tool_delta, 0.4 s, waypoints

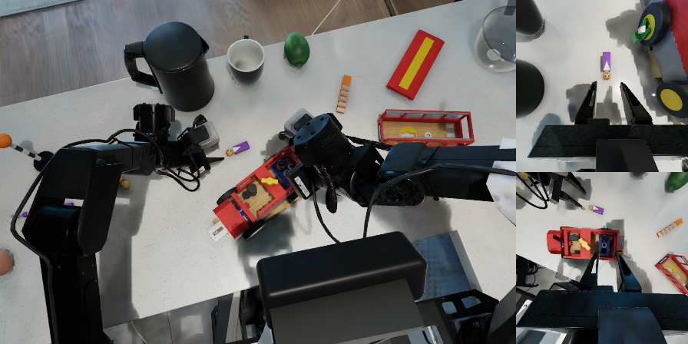R 78 605 182, -32 87 39, 78 1 63, 24. L -94 764 260, 64 71 29, 40 1 -91, 37. Camera 816, 0 96 27, 100 0 0

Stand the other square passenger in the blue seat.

R500500500500500500499 L499500551500500499499
